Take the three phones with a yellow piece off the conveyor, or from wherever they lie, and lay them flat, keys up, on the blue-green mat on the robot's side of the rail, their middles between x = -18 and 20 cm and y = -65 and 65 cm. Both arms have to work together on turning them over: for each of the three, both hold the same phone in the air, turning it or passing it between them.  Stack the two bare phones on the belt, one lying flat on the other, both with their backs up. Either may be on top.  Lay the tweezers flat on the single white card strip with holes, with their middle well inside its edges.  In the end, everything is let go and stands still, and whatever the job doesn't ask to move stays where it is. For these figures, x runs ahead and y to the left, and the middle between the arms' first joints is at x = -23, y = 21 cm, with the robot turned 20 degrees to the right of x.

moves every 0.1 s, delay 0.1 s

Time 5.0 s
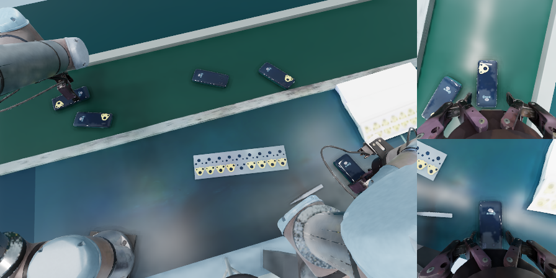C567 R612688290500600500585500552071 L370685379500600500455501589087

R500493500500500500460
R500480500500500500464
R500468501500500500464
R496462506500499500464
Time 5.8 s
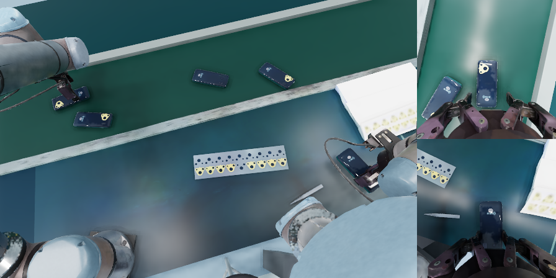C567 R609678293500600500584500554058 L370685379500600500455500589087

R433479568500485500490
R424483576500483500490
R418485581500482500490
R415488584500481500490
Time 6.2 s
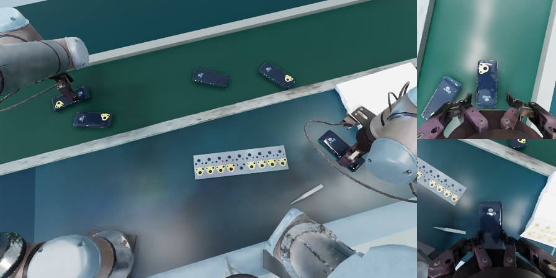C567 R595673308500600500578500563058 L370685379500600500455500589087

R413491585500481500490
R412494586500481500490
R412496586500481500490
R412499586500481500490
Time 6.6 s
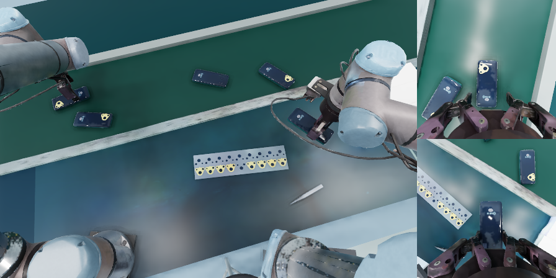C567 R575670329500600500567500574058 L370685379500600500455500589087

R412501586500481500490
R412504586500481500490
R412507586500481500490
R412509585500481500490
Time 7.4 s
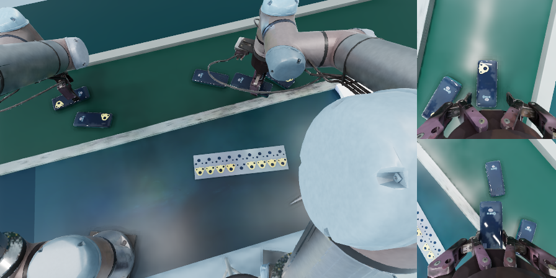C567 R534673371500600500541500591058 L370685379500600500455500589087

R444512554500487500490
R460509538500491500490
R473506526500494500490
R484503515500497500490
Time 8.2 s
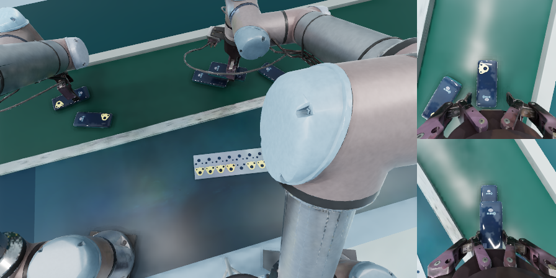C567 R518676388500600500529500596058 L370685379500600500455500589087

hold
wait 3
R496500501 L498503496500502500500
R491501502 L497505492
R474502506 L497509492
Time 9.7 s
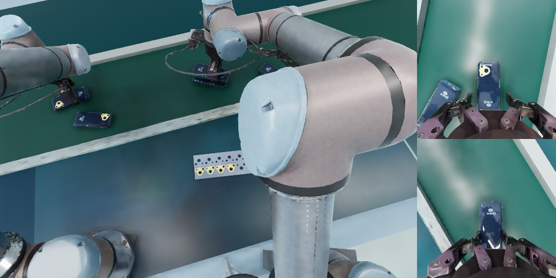C567 R503682391500600500528500596058 L369689377500600500457500590087

R498512501 L500503499
R500509500500500500516 L500503499500501500460
R500506499500500500516 L500502499500501500460
R500504499500500500516 L500502499500501500460
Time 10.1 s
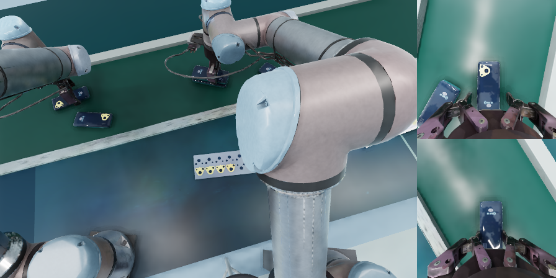C567 R502686392500600500527500596058 L369690377500600500457500590087

R500502499500500500516
R500499500500500500516 L500497500500500500460
R500495500 L500493500500500500460
R500482500500500500514 L500480500500500500464
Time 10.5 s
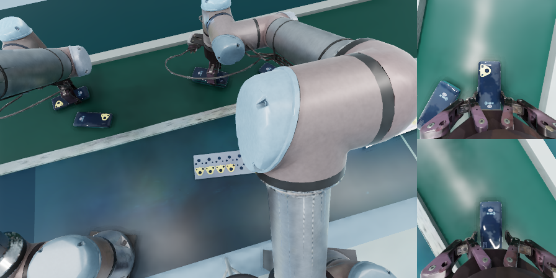C567 R502686392500600500527500596073 L369690377500600500458500591058

R500469500500500500514 L500468500500500500464
R500457500500499501514 L505459501501499499464
R500450500500499502514 L511455500502499497490
R502453497499496508506 L530456499506498492490
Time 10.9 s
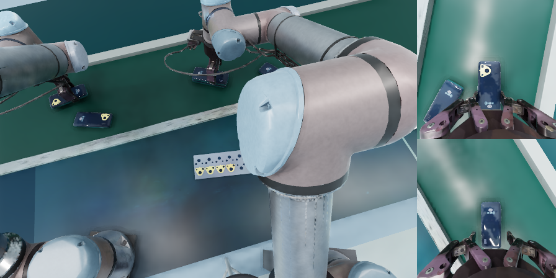C567 R502682392500600499527501596081 L369686376501600499458501591058

R503457495498494513500 L548458498509498487490
R505462491496490521500 L570459495513497481490
R506466488494487527500 L586460494516497476490
R506469485493485532500 L597459493518496473490
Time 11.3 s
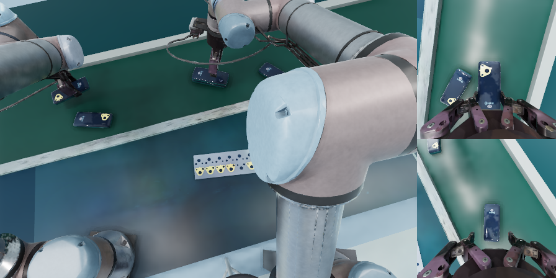C567 R502671390490599497522505597087 L379675376510599506456499590058

R507469484493484535500 L604458492519496471490
R507468484493484537500 L607457491520496470490
R507468484493483538500 L609456490520496469490
R508467484493483538500 L610455490520496469490
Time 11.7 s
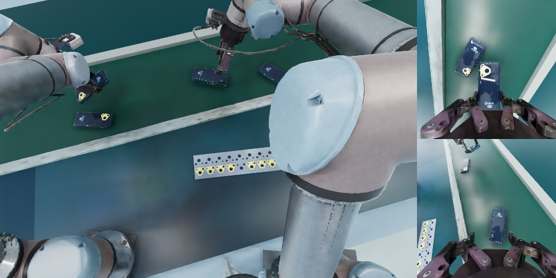C567 R504665387467594489509514599087 L400667374530593519453497588058

R508467484493483538500 L610455489520496469490
R508466485493483539500 L610455489520496469490
R509468484492484539500 L610455488520496469490
R509468484492484539500 L609455487520496468490
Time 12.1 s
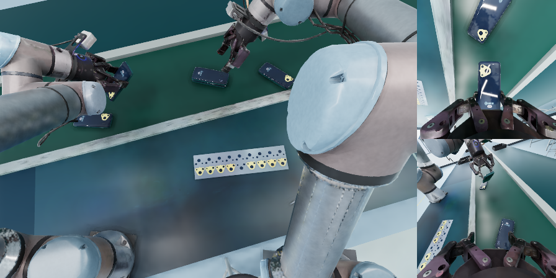C567 R505657382440576475485520597087 L430656372553576538448495585058

R509468485492484538500 L609455487519497468490
R509468485492484538500 L609456486519497468490
R510468485492484538500 L609455486519497468490
R510468485492484538500 L608455486519497468490
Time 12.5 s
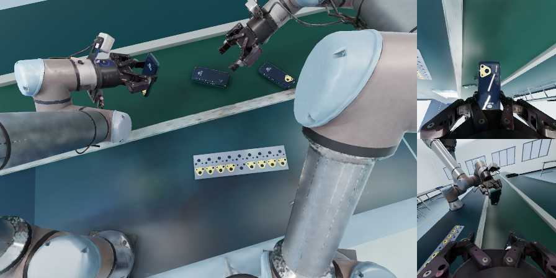C567 R507650378424551460465519592087 L456646369569552550444495582058

R510468485492484538500 L608455486519496468490
R510469486492485536500 L602458486519496470490
R510471486493486534500 L597460487518496471490
R509475488494488529500 L581466488515497475490
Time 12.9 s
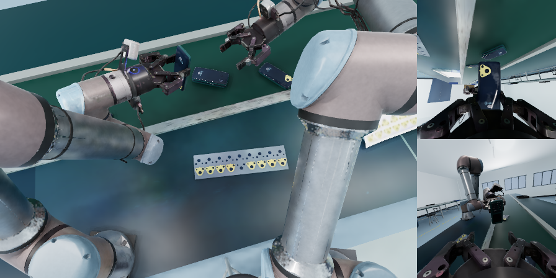C567 R509643374419523447448511585087 L482636366577525559440496580058

R508479490495490524500 L567471490512498479490
R506485493496493517500 L547479493508499485490
R504490496498495511500 L532485495505499490490
R502494497499497507500 L519491497503499494490
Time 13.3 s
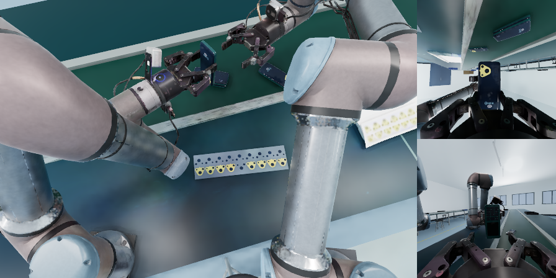C567 R511638371421504439439502579087 L499629364578505562438499578058

R501496499499498504500 L511494499502500496490
R500497499 L506497500
L503498500
L502498500
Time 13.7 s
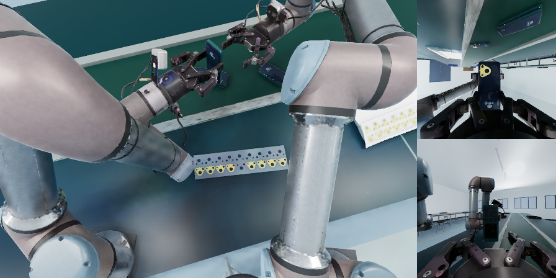C567 R512637371422500437437500578087 L502627363578500563437500578058

L501498500
L501499500
hold
hold
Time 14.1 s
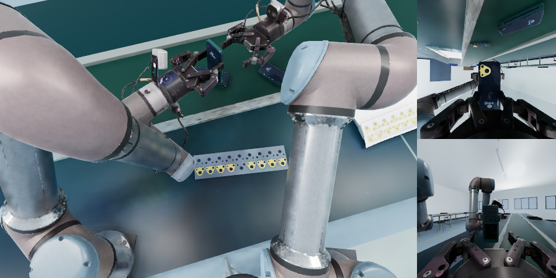C567 R512637371422499437437500578087 L502627363578500562438500578058

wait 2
R495503497
R490505494
R482504488
R476502482
R473500479
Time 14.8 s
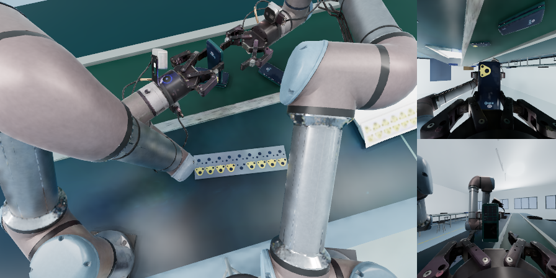C567 R509638369422499437437501578087 L503627363578499562438500578058

R471499477
R474499479
R478498481
R484498486
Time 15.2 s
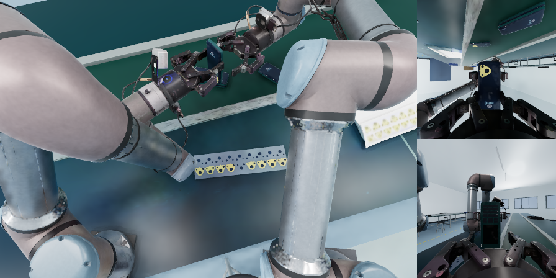C567 R503638364422499437437501578087 L503627363578500562438500578058

R489498490
R493499494
R496499497
R497499499
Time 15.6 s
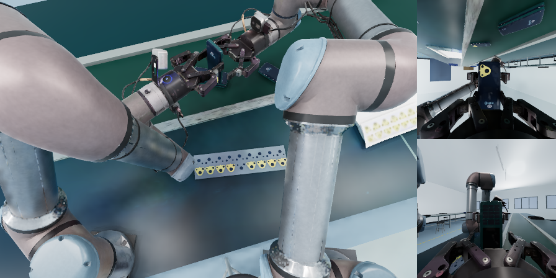C567 R500638362422499437437501578087 L502627363578500562438500578058

R498499499
R499498500500500500460
R499498500500500500460
R500499500500500500460
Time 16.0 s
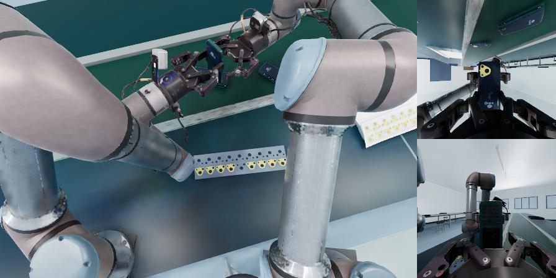C567 R499638361422499437437501578087 L502627363578500562438500578058

hold
R500499500500500500460
R500500500500500500460
R500500500500500500464
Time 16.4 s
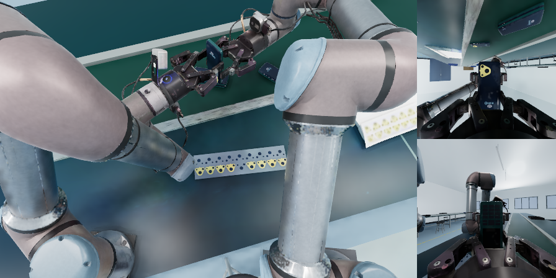C567 R499638361422499437437501578058 L502627363578500562438500578058

R500500500500500500464
R500500500500500500464 L501499500500500500515
L500499500500500500515
R503500502 L498499498500500500530
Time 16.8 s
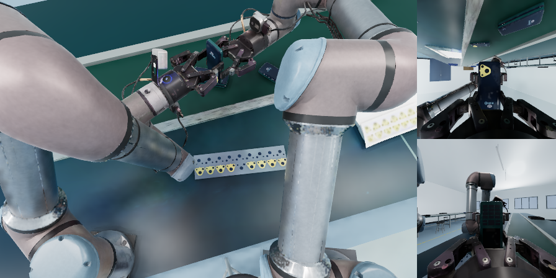C567 R499638361422499437437501578058 L502627363578500562438500578058

R505500504 L496500496500500500530
R513500511 L488500489500500500529
R521501516 L480499484500500500515
R528506517501501498490 L469499476500500500505
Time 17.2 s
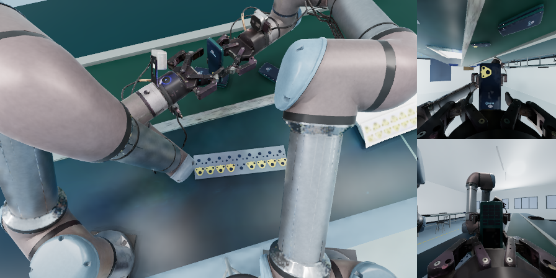C567 R500637362422500437437500578058 L502627362578500562438500578085

R533508516502501495490 L461499470
R540517508507503487490 L452499462
R546524500511505479490 L446499456
R555531491516507470490 L446499456
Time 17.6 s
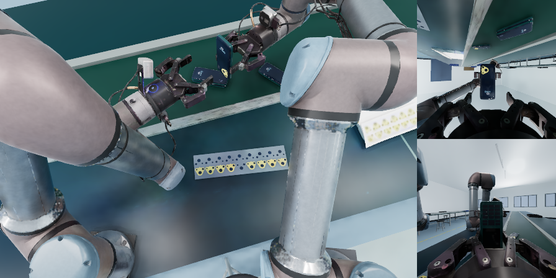C567 R508639366422504438438501579058 L493627355578500562438500578088

R562538485519509463490 L448499457
R568543481521510459490 L459499467
R572546479523511456490 L470499476
R574547479524512454490 L481499485
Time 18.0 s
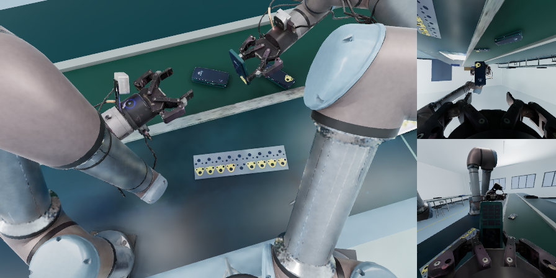C567 R521647362424535446444506583058 L481627346578500562438500578088

R576547479524512454490 L489499492
R577547479524512453490 L494499496
R578546479525512453490 L497499498
R578545479525512453490 L498499499
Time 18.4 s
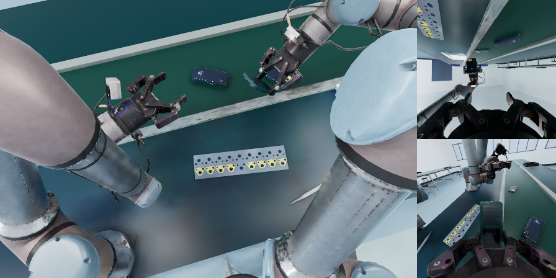C567 R537657357437567460453509588058 L478627343578500562438500578088

R578544479525512454490
R574541480523512456490
R570538481522511459490
R559532484519510465490
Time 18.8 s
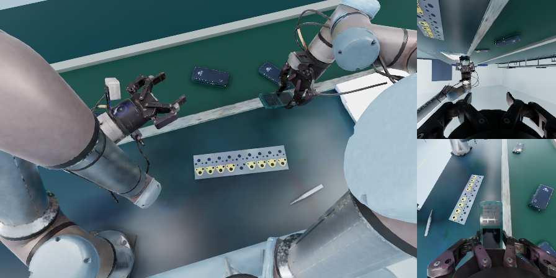C567 R555668352466592481464507593058 L477627343578500562438500578088

R549526486516508471490
R534518490511506480490
R523512493507504487490
R513507495504502492490
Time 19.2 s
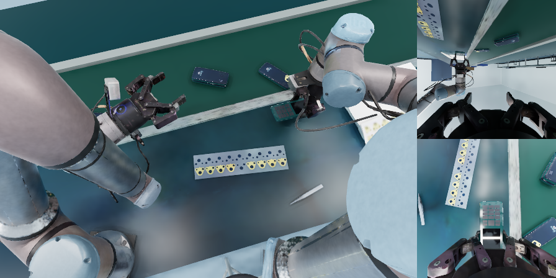C567 R569675348493600497473501596058 L477627343578500562438500578088

R507504497502501496490
R504503498
R502502499
R501502499
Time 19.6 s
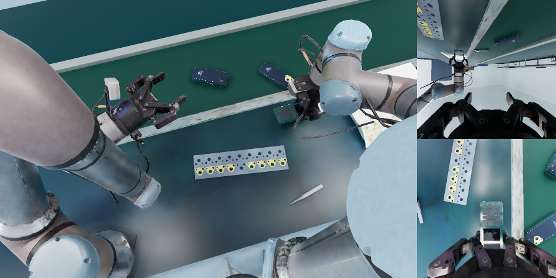C567 R572677347499600500475500597058 L477627343578500562438500578088

hold
hold
hold
hold
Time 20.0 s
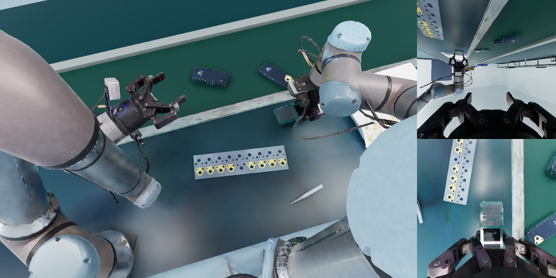C567 R572677347500600500475500597058 L477627343578500562438500578088

hold
R500505500 L503500503
R500510500 L506500505
R500517500 L517500514
R500523500 L528500523
R500525500 L535500529
R500525500 L539500532
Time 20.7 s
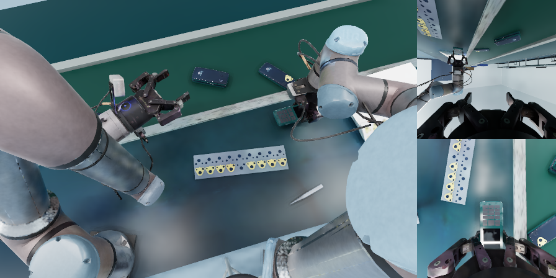C567 R572681347500600500475500597058 L481627346578500562438500578088

R500519500 L532500527
R500514500 L525500520
R500509500500500500516 L515500513
R500505500500500500516 L509501507
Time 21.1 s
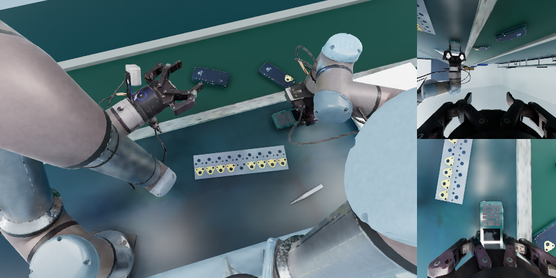C567 R572686347500600500475500597058 L489627352578500562438500578088

R500503500500500500516 L504501504
R500502500500500500516 L502501502
R500497500500500500516
R500493500
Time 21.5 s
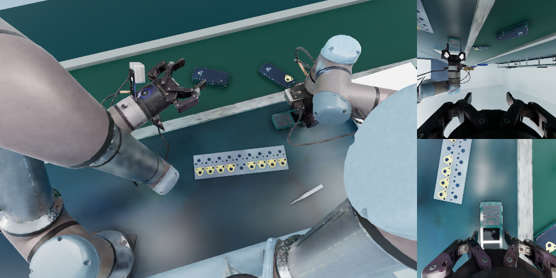C567 R572687347500600500475500597072 L490627353578500562438500578088

R500479500500500500514
R500466500500500500514
R500456506500503500514
R499452510500506500514
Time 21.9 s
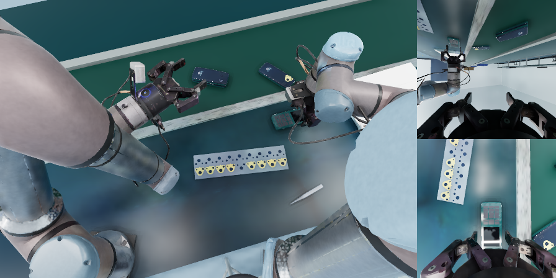C567 R572683347500600500475500597077 L490627353578500562438500578088

R496459527500518500506
R493467542500528500500
R490479563500541500500
R488491578500552500500
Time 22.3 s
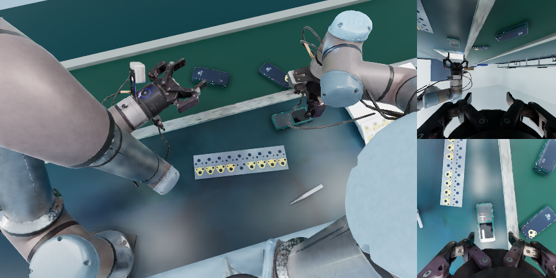C567 R571673352500600500487500599087 L490627353578500562438500578088

R486503587500557500500
R485513591500560500500
R486523583500555500500
R488531574500549500500
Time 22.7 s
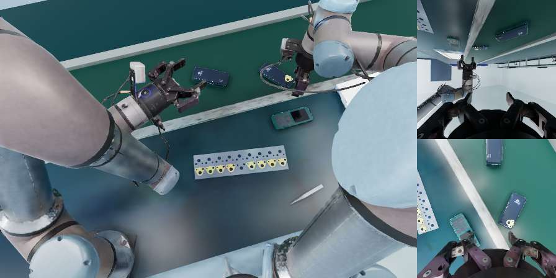C567 R569673372500600500532500595087 L490627353578500562438500578088

R491532555500537500500
R493531540500527500500
R495523525500517500500
R497516515500509500500
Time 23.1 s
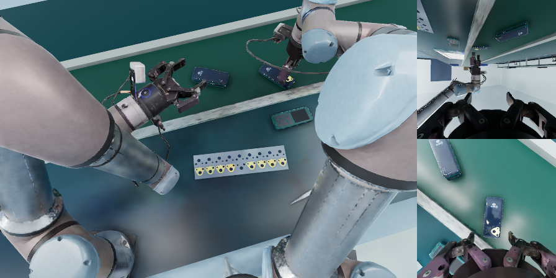C567 R567681387500600500562500578087 L490627353578500562438500578088

R498509508500505500500
R499504504
R499501503
R500500502
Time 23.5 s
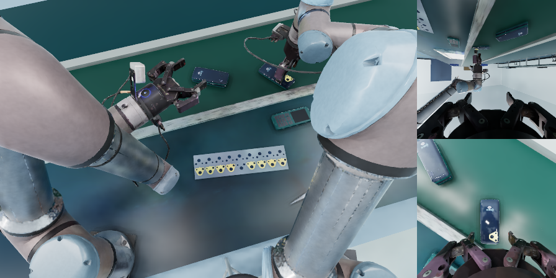C567 R566684389499600500567501574087 L490627353578500562438500578088

hold
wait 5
R496503501
R492507502
R492513502
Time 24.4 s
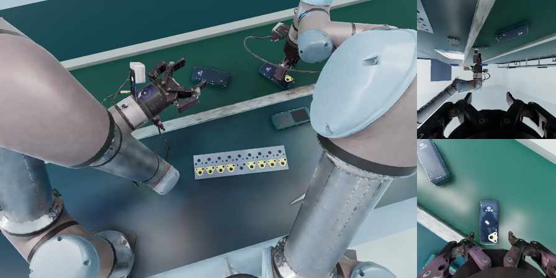C567 R566684390500600500567500574087 L490627353578500562438500578088

R494517502
R496518502
R498518501
R499515500
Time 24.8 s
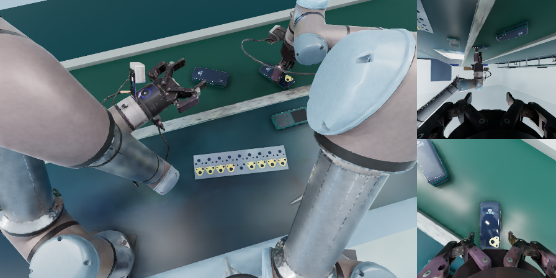C567 R564686390500600500567500574087 L490627353578500562438500578088

R500511499
R500507499
R500504499
R500503499
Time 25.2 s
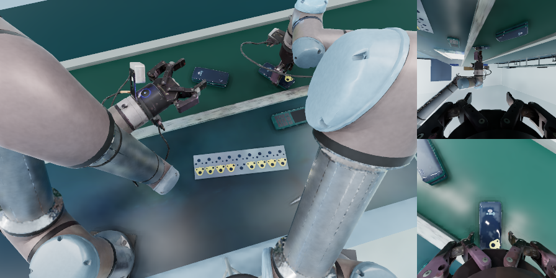C567 R564690391500600500567500574087 L490627353578500562438500578088

R500502499
R500502499500500500460
R500501499500500500460
R500501499500500500460
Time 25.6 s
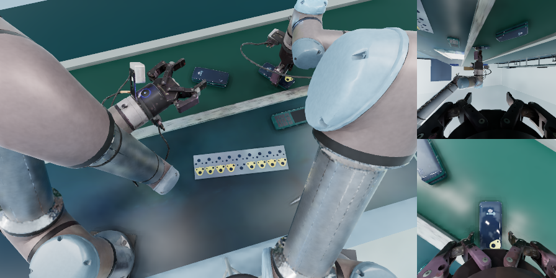C567 R564690390500600500567500574087 L490627353578500562438500578088

hold
R500497500500500500460
R500493500500500500460
R500482501500500500464
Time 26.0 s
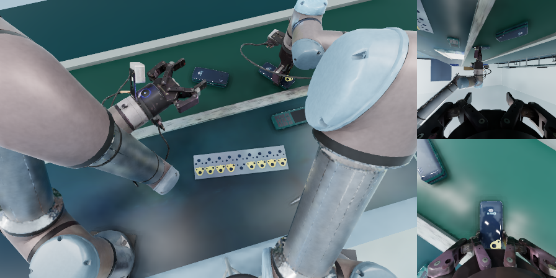C567 R564691390500600500567500574058 L490627353578500562438500578088

R500470501500500500464
R498461501501499501464
R495456499501498503490
R486457495501493510490
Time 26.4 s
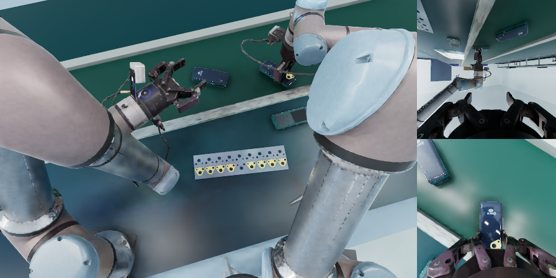C567 R564686390499600499567501574058 L490627353578500562438500578088

R477460491501489517490
R465461486501483526490
R455462481501479533490
R447462477501476538490
